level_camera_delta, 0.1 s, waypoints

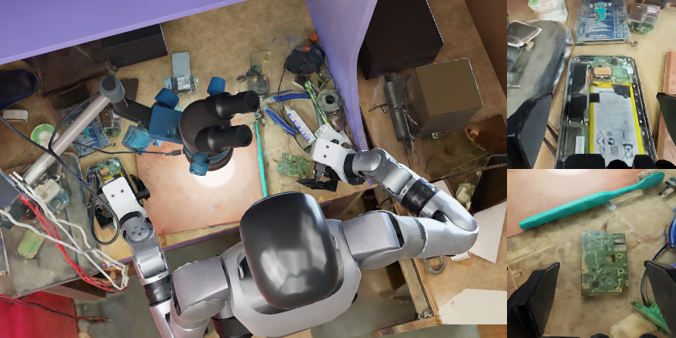R 106 1247 353, -74 65 18, 25 1 97, 65. L -286 1247 306, -46 50 73, 88 12 47, 80. Camera 1288, 0 96 27, 100 0 0

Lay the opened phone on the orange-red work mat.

R500500500501500500499 L502510492492497495501
